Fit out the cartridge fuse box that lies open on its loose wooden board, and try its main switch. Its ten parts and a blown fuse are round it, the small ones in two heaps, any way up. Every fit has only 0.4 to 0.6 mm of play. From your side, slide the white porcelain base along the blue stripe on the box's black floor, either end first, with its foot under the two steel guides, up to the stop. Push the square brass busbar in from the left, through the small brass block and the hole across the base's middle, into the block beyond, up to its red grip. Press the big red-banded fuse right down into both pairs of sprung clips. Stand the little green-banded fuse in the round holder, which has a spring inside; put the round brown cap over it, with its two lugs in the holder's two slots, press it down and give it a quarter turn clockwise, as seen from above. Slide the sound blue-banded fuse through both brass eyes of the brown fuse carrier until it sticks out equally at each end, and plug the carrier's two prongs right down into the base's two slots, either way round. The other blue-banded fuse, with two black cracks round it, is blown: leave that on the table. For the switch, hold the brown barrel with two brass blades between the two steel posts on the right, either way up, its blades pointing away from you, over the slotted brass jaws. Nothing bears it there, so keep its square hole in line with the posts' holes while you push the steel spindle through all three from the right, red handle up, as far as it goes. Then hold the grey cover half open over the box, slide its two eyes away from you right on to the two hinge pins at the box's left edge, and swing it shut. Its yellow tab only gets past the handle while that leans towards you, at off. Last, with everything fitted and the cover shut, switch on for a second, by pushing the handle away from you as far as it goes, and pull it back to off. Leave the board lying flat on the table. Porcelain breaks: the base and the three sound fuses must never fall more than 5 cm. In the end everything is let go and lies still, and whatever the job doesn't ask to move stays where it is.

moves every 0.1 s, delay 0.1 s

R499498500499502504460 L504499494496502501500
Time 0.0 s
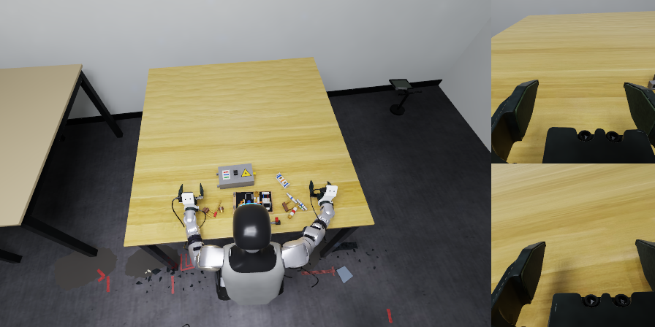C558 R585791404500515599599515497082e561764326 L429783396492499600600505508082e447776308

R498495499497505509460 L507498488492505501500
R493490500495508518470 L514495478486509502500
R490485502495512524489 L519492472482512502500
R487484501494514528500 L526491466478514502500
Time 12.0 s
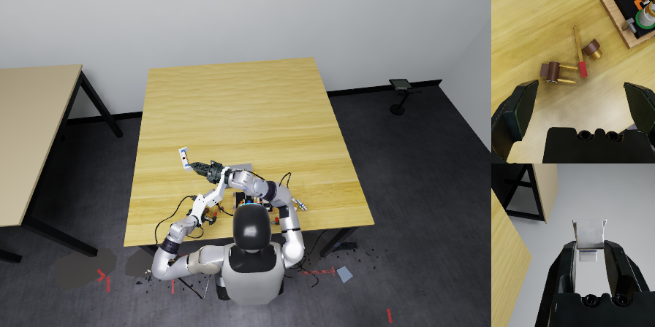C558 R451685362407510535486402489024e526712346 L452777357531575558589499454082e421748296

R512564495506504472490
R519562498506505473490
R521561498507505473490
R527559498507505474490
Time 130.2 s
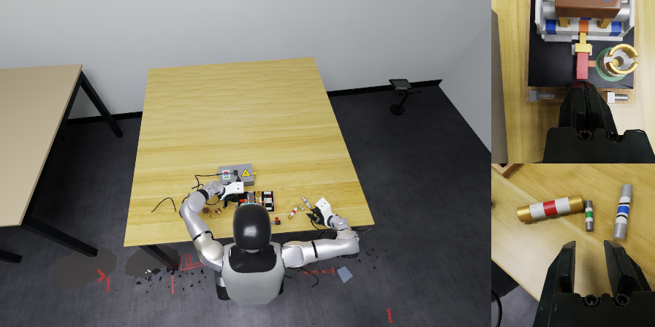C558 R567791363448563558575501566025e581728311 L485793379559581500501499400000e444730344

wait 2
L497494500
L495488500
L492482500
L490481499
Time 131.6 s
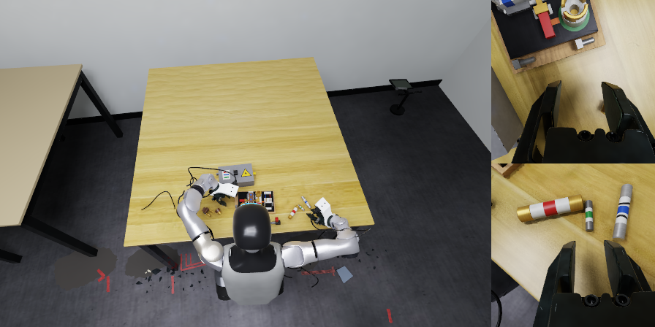C558 R567791363448563558575501566025e581728311 L471786374539591484464499407038e443725343

L471501491503528516500
L474501492502524514500
L480501495502518511500
L485501496502513508500
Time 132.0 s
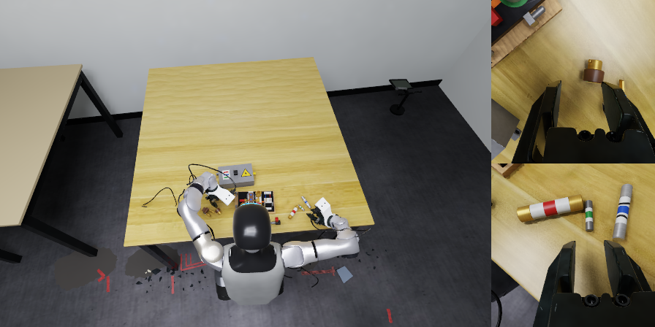C558 R567791363448563558575501566025e581728311 L463786371517596478437493422038e444723343

L491500498501507505500
L496500498500503503500
L498500500
hold
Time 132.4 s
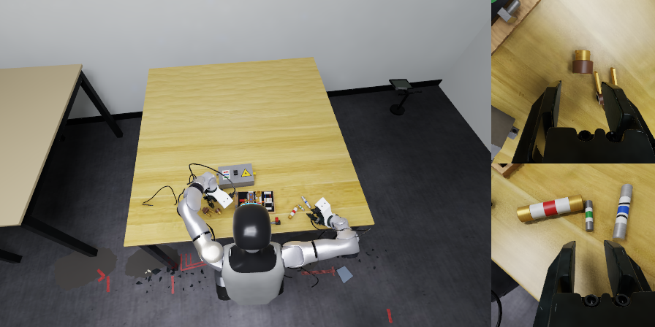C558 R567791363448563558575501566025e581728311 L460786370510597477431490428038e444722343

hold
hold
R497507505501500500495
R494512509501500500495
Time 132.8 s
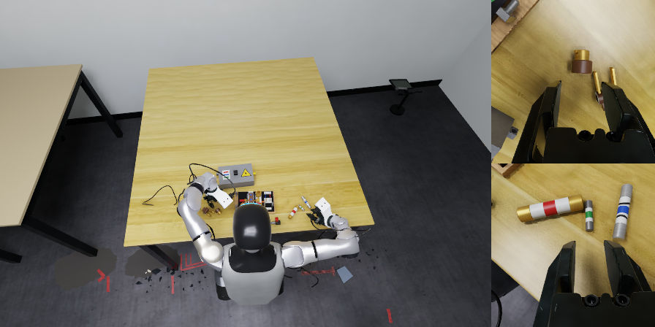C558 R567791363448563558575502566025e581729311 L460786370509597477431490428038e445722343

R495514511
R497508507
R498505507
R496504507
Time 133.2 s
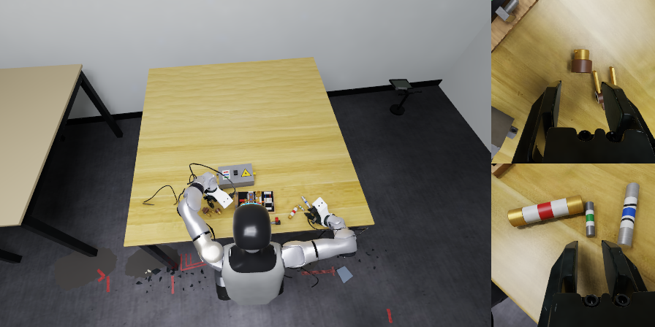C558 R565795365448562558575502566021e581732312 L460786370509597477431490428038e445722343

R496505508
R496504506
R496504506
R496504507
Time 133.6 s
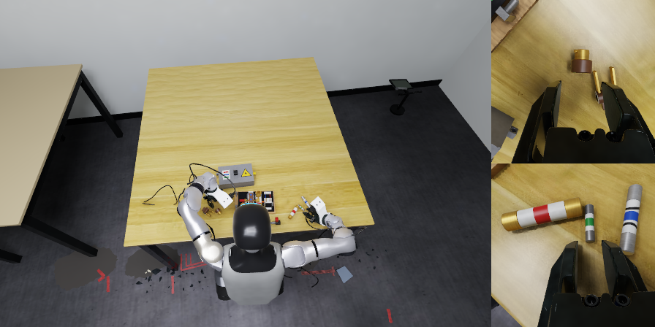C558 R564797367448563558575502566021e581734314 L460786371509597477431490428038e445722343

R497503506
R498501505
R498502503
R498502502
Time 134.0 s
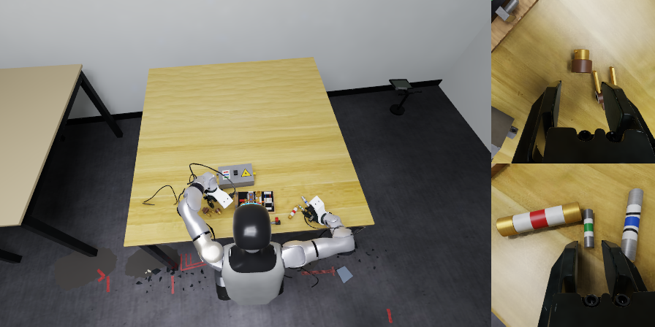C558 R563798369448562559575501566021e580735314 L460786371509597477431490428038e445722343

R498502501
R498502501
R498502501
R499502500500500499480
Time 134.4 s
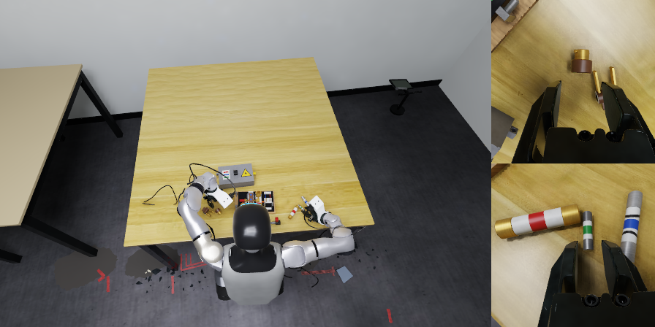C558 R562798369448562559575501566021e580736315 L460786371509597477431490428038e445722343

R499501499500500500480
R498501498499499500492
R498501498499499500493
R499501498499500500493
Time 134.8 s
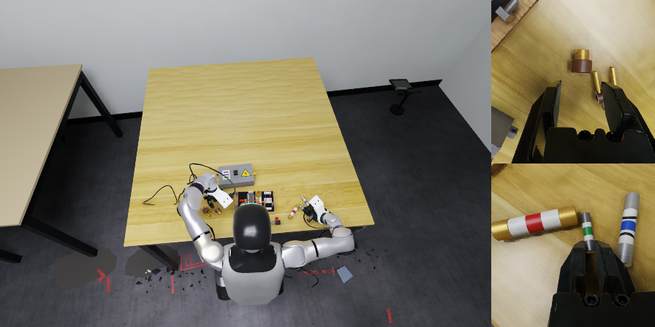C558 R563798370449562560576499565009e580736315 L460786371509597477431490428038e445722343

R499501498
hold
hold
hold
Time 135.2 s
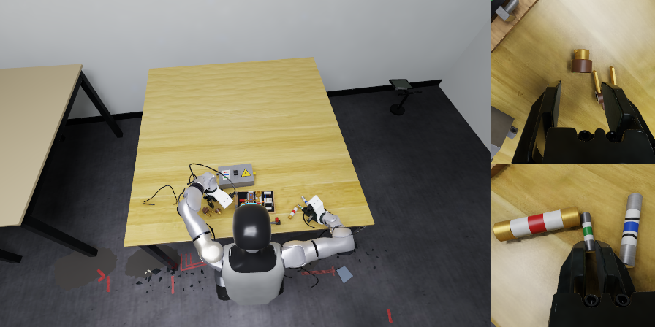C558 R562798369449562560576500565009e580735315 L460786371509597477431490428038e445722343

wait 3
R501494500
R500487500
R499482501
R497477505503499501493
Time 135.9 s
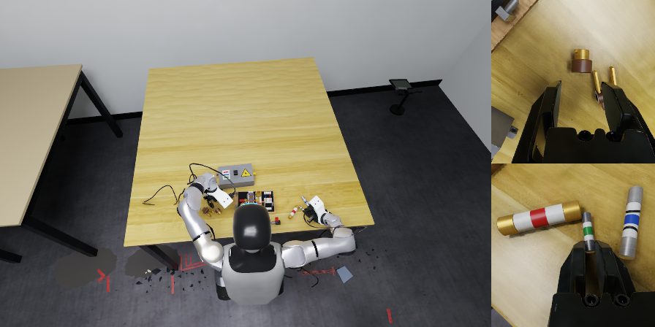C558 R563797368450565558576501565009e581733314 L460786371509597477431490428038e445722343

R497475507504499501493
R497474507504500501493
R495478507506496499493
R494482508508493496493
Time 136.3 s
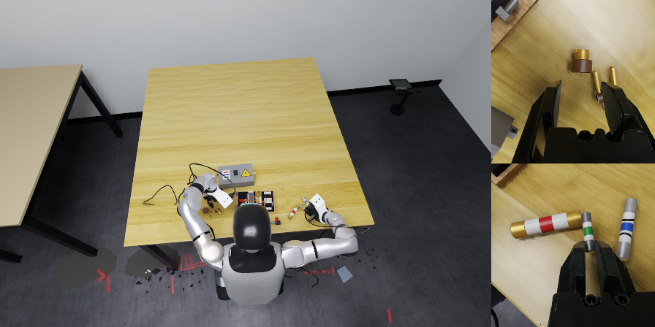C558 R563792367450565557575500566009e581729312 L460786371509597477431490428038e445722343

R486483508512485490493
R481480508515480485493
R474479508518476482493
R469480507519474481493
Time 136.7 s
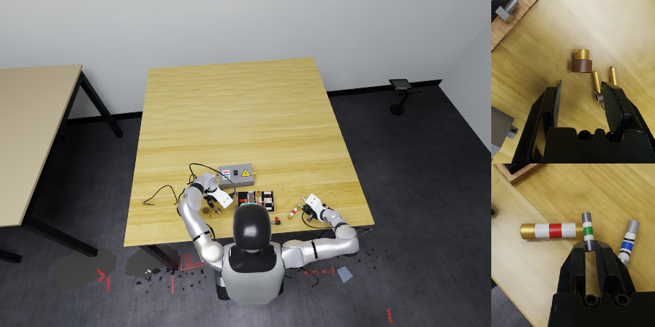C558 R559788368449566555562485577009e581726312 L460786371509597477431490428038e445722343

R466481507519473480493
R465481507519473480493
R464482506519473480493
R463482506519473480493
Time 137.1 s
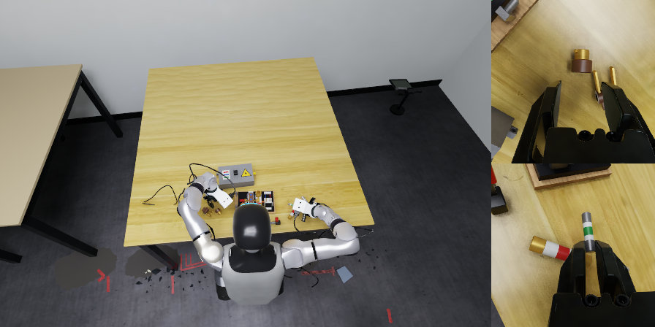C558 R549784368448568551528458586009e580724312 L460786371509597477431490428038e445722343

R463483506518474479493
R462483506518474479493
R461484505518473480493
R460485505518472480493
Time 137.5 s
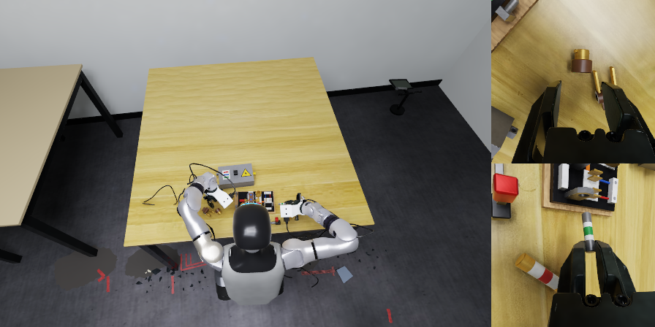C558 R538780369450572548489440579009e580724314 L460786371509597477431490428038e445722343

R461485505518473480493
R461485504518473480493
R462486504518473480493
R462486504519473479493
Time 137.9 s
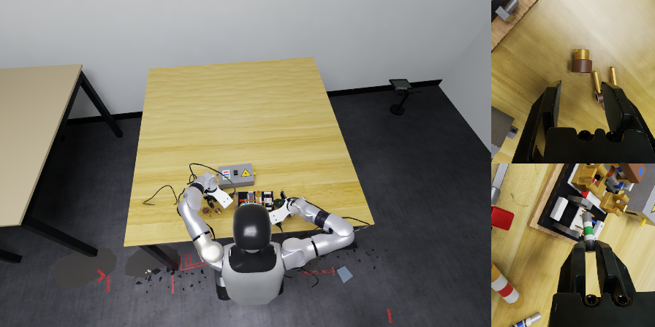C558 R525778370452575545451434557009e578727321 L460786371509597477431490428038e445722343

R464488504519473479493
R466490504518474479493
R465492503517473479493
R466492503517474479493
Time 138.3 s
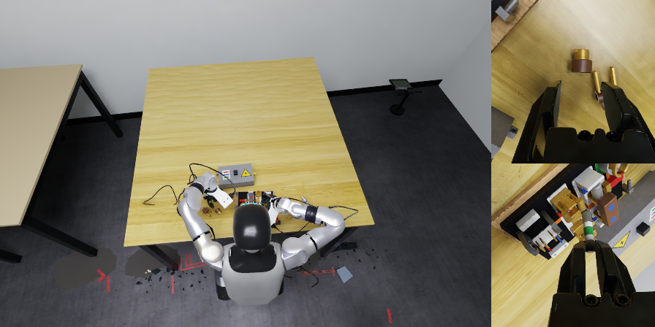C558 R512775370456577545422442523009e572731331 L460786371509597477431490428038e445722343

R467495504518474479493
R469496504518474478493
R470499504518474478493
R471500505517474478493
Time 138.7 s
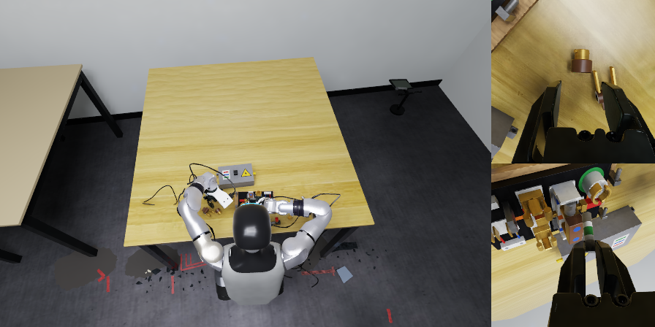C558 R500774370460579547409462486009e562731342 L460786371509597477431490428038e445722343

R477504505516477481493
R482506505514480483493
R488507504511485487493e481493508
R492505504509488490493
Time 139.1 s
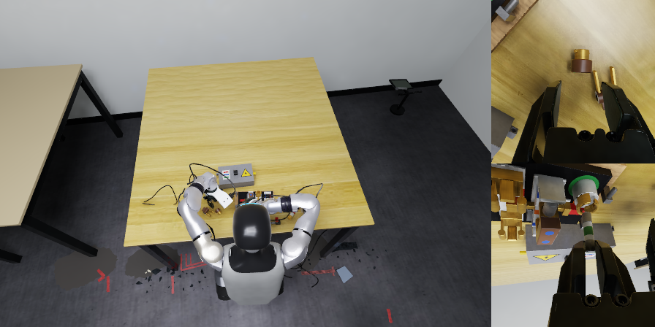C558 R493777371464579549411486457009e553730347 L460786371509597477431490428038e445722343

R495502503506493495493
R495498502504495498493
R495495501503497500493
R496494501502497500493
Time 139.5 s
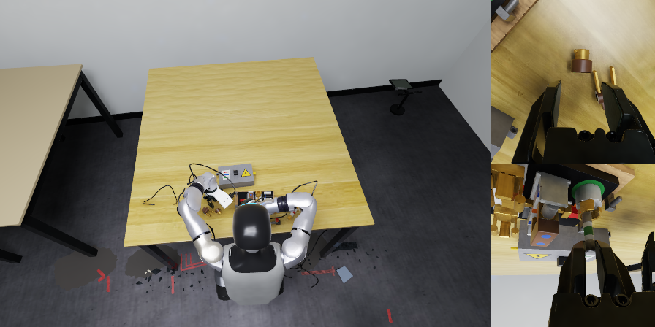C558 R492780371466579551413494451009e550729348 L460786371509597477431490428038e445722343

R496494500502498500493
R496494500
R496495501
R496495501
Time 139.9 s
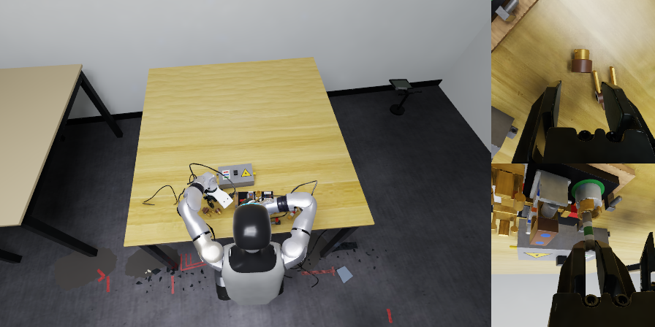C558 R492779372466578552413495450009e550729348 L460786371509597477431490428038e445722343

R497497501
R498498500
hold
hold
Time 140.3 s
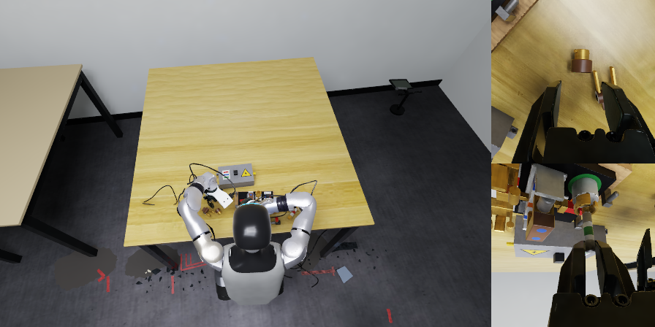C558 R491778372465578552414495449009e549729348 L460786371509597477431490428038e445722343

hold
R501502500
R501505501
R501506501
R501508501
R501509500
R501510500
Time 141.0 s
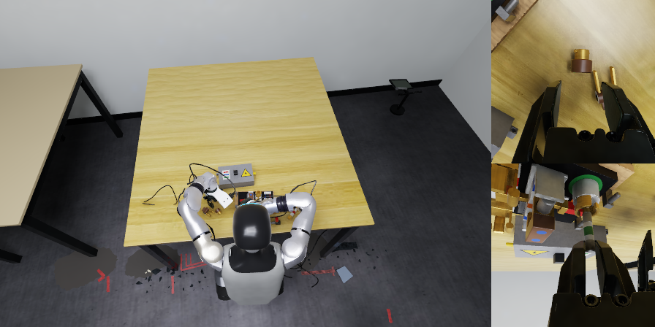C558 R491779372465577552414495449009e549729349 L460786371509597477431490428038e445722343

R502507500
R502505500
R502504499
R502504499
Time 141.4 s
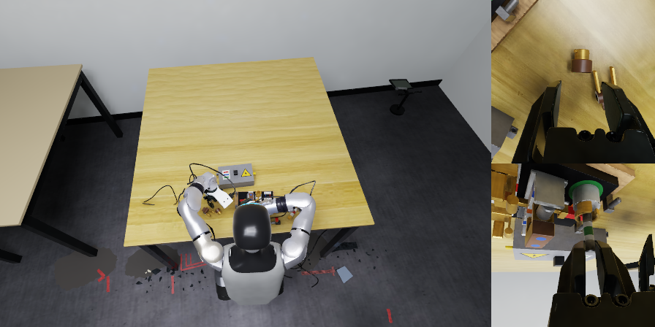C558 R491781372465577552414495449009e549730349 L460786371509597477431490428038e445722343

R502504499
R502505499
R502504499
R501503499
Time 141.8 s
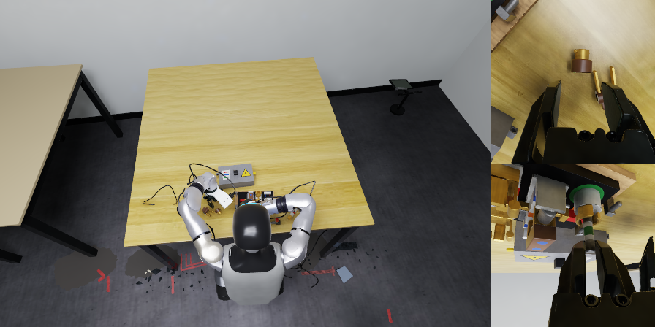C558 R491782372465578552414495449009e549731349 L460786371509597477431490428038e445722343

R501502499
R501503499
R500503499
R500504500
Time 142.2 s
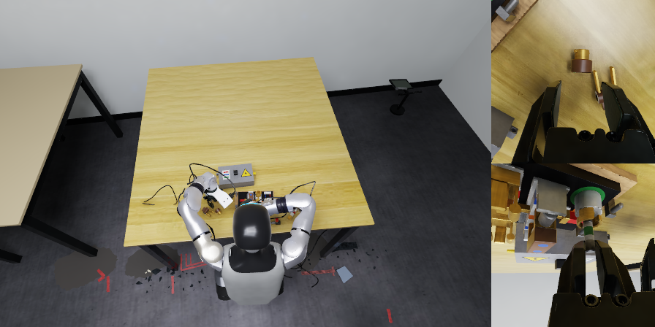C558 R491782372465577552414495450009e549731349 L460786371509597477431490428038e445722343

R500505500
R500505500
R501503500
hold
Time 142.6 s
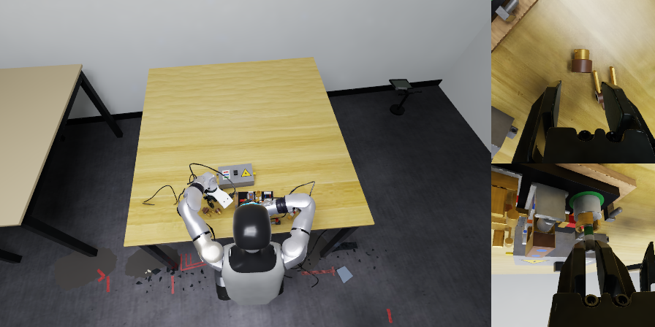C558 R491783372464578552414495449009e549732349 L460786371509597477431490428038e445722343

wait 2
R500502500
R500502500500500498493
R501503500
R500504500500500497493
R500503500500500498515
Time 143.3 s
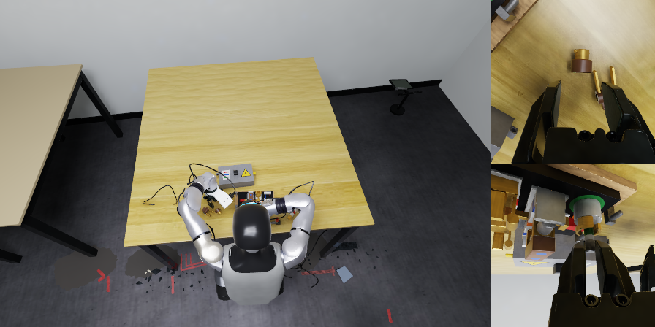C558 R491784372465578552414496449008e549732349 L460786371509597477431490428038e445722343

R501502500500500499515
R500500500500500500511
hold
hold
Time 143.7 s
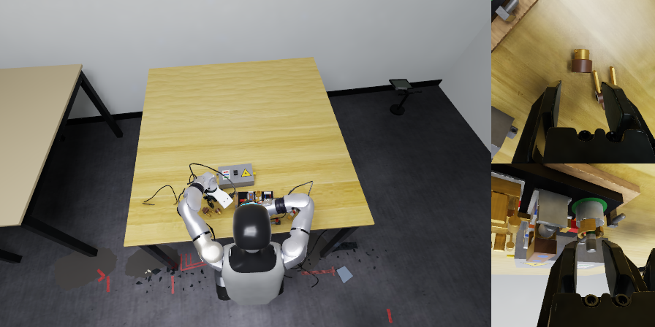C558 R491785372467578552414497450022e548732349 L460786371509597477431490428038e445722343

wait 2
R501495496
R503490493
R505485489
R505482487
R510489489498504501509 L500504499498500501500
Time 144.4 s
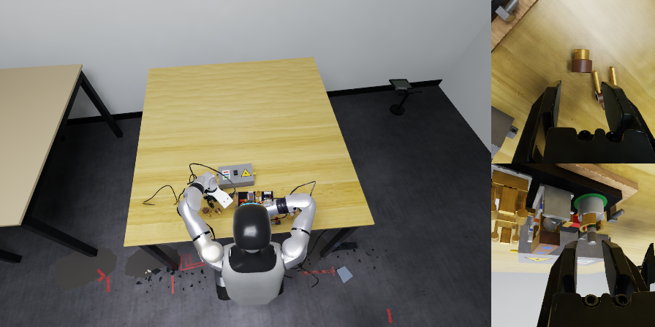C558 R493782370467578553414498450022e550731348 L460786371509597477431490428038e445723344

R515496493497508501509 L500509499495499503500
R527502495495516501505 L500513497495499502500
R537505495493522501500 L501514497
R545506494491527501500 L501515496
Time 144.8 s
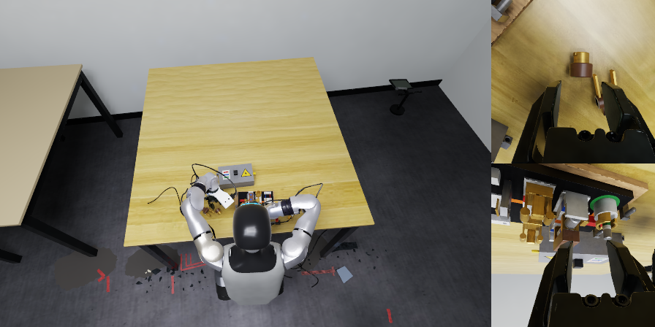C558 R500780369474580555408496461030e555730346 L460789370506596473432485428038e447725345

R546507493490528502500 L501517495
R547508492490529502500 L499516495
R547508492490529502500 L499514495
R547508491490529502500 L499509496
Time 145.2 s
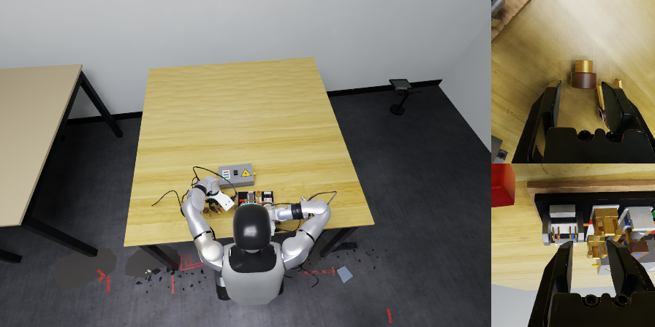C558 R518783367492585552400493496030e564731341 L461794369508596474432486428038e447727345

R548508491490529502500 L498506497
R549509491490530501500 L498504498
R548509491489530501500 L499503497
R542508492490527502500e511490484 L499502498
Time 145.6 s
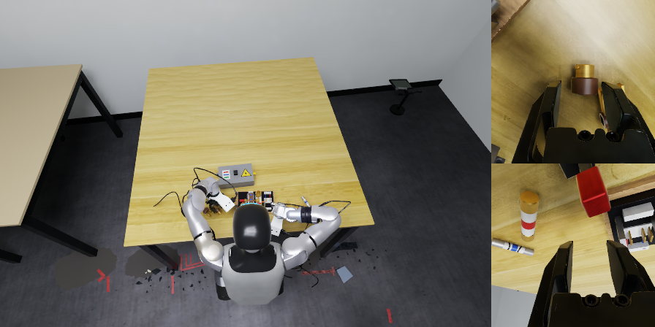C558 R536785365510590543406495533030e571730333 L461796369508596474432486428038e447728345

R539507494492524502500 L498502498
R528508494493518501500 L498502498500500501474
R521507494494514501500 L499502498500500501474
R511505495496507501500 L499501498500500501485
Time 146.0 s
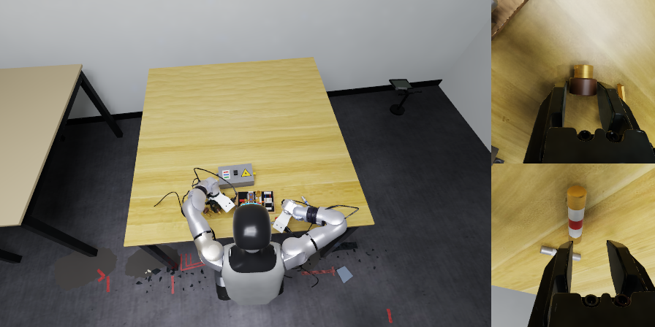C558 R548787365519593532418497557030e574727329 L461796368507596474432485428026e447728345

R507503496497504501500 L499500499499500500488
R502503496 L499501499499500500488
R502503497 L499500500500500500488
R501502497
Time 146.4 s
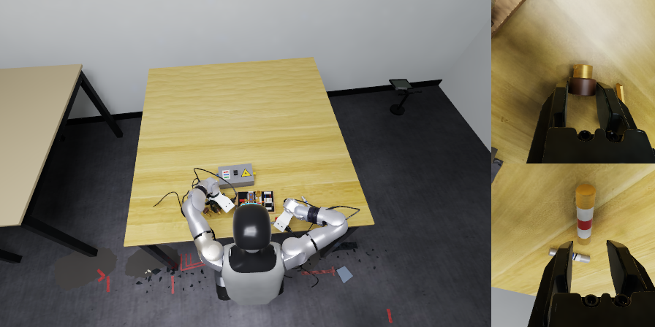C558 R549787364519594530420498560030e575727328 L460796368507596474432485428025e447728345

R501502497
R501502498
R501501498
hold
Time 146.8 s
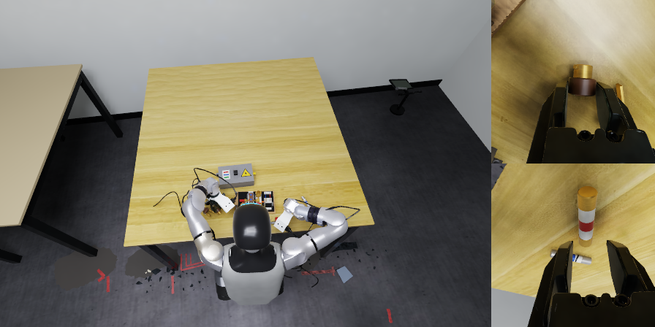C558 R550788364519594528420498561030e575727328 L460796368507596474432485428025e447728345

hold
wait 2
L500495500
L500491500
L500487501
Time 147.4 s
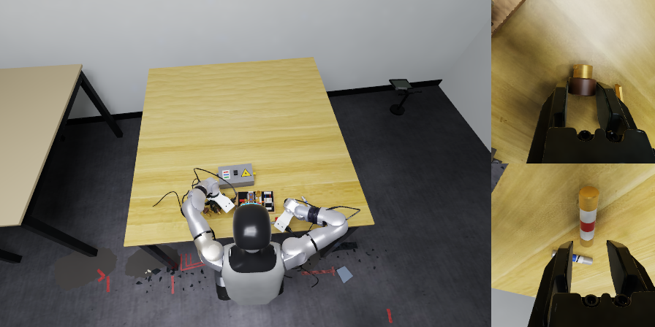C558 R550788363519594528421498561030e575727328 L460796368507596474432485428025e447728345

L501485501
L503486501504503499490
L504487501507507499490
L507486502513514498490
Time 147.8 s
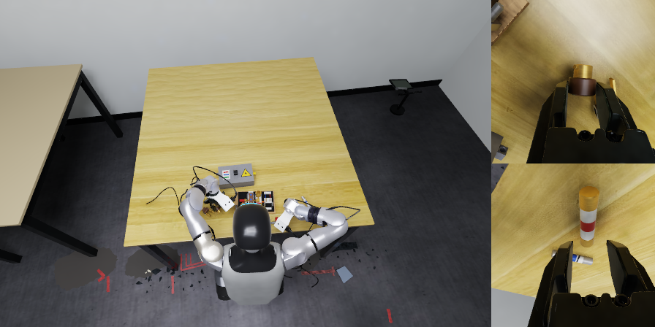C558 R550788363519594528421498561030e575727328 L460791368507597476431487429025e445723344

L511485502517518498490
L516484501521523498490
L519486500522525498490e487483485
L520487500523526498490e486488485
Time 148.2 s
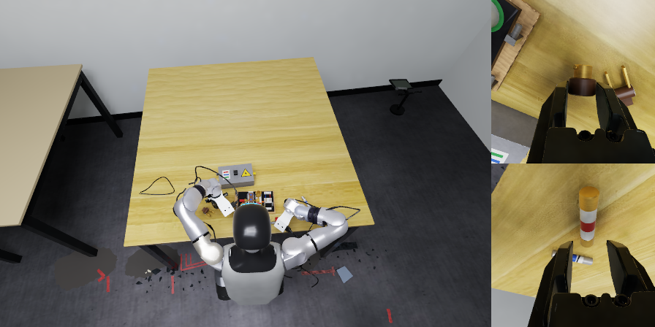C558 R550788363519594528421498561030e575727328 L464785369506600496417502444025e443715340

L525485503525527496490
L527483505526527496490
L526484504525527497490
L527484504525527497490
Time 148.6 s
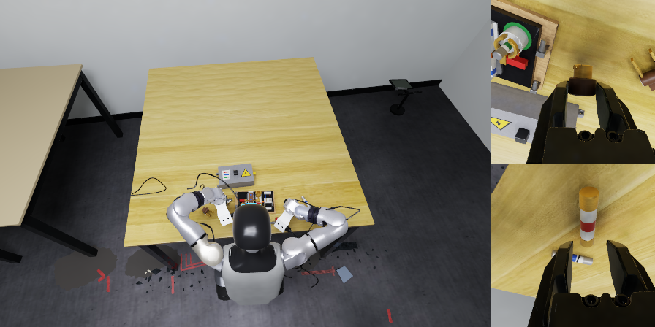C558 R550788363519594528421498561030e575727328 L470781369512597521405517474025e438711335

L527484504526527497490
L527485503526527496490
L527485503526527496490
L526486503526527496490
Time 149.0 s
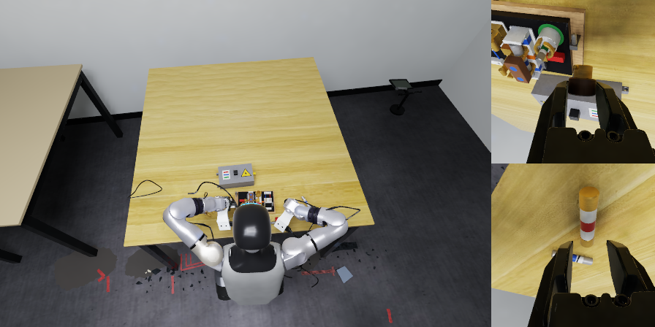C558 R550788363519594528421498561030e575727328 L478776370525587543403523510025e436711332

L524488502526527497490
L524489502526527497490
L524490501526527496490
L521493501523524496490
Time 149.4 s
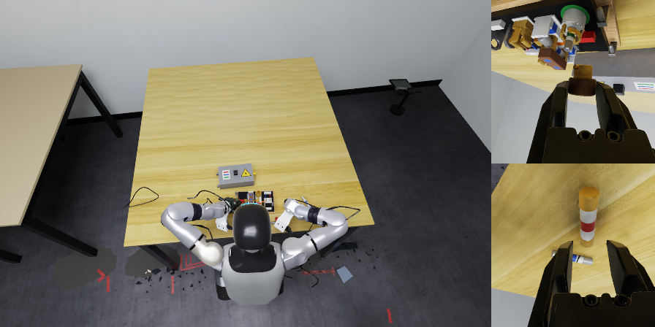C558 R550788363519594528421498561030e575727328 L486773371543571556412517545025e433713331

L517495500521521497490
L512497501516516498490
L509499502513512498490
L505506502507507499490e498515503
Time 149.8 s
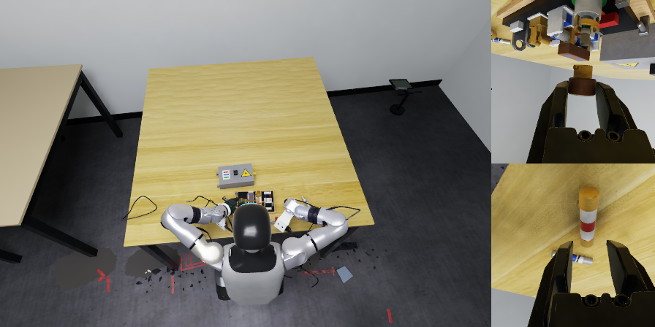C558 R550788363519594528421498561030e575727328 L490773371558557558425508566025e432718332

L504513501504503499490e499517505
L504507502503502499490
L504498504504501499490
L503494504503500499490
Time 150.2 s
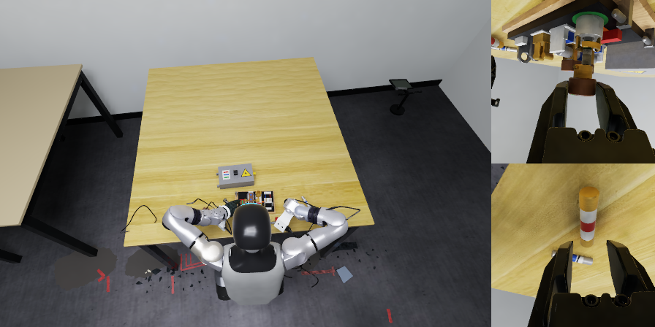C558 R550788363519594528421498561030e575727328 L491778370560555557428506569025e432722333

L502495502
L503496502
L502496502
L502497502
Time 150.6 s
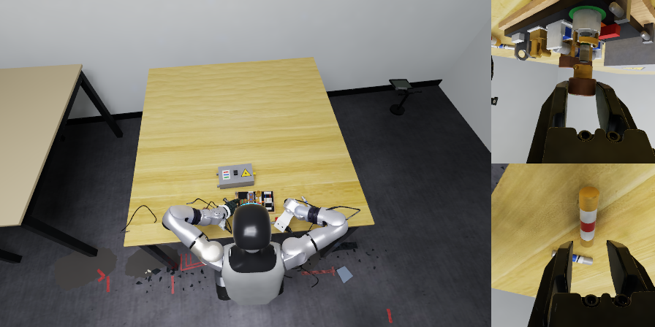C558 R550788363519594528421498561030e575727328 L491777371560554558428506569025e432722333

L501498500
hold
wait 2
L500502501500498500490
L500505501500495501490
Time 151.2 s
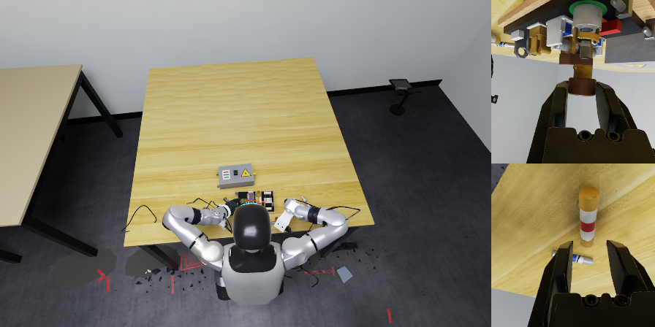C558 R550788363519594528421498561030e575727328 L491777372560554559428505569025e432722334

L501505500500496500490
L501502499
hold
L501501498
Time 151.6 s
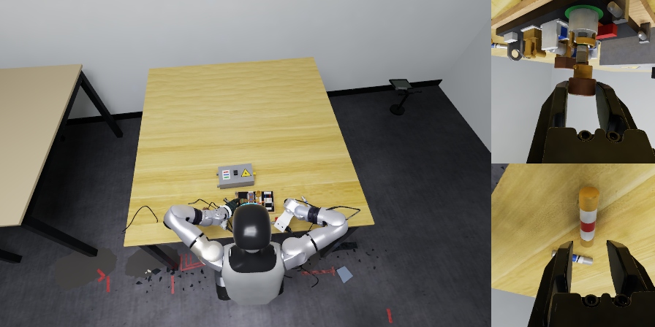C558 R550788363519594528421498561030e575727328 L491778372558554562425504566025e433723335

L501502498
L501503497
L500503498
L500504498
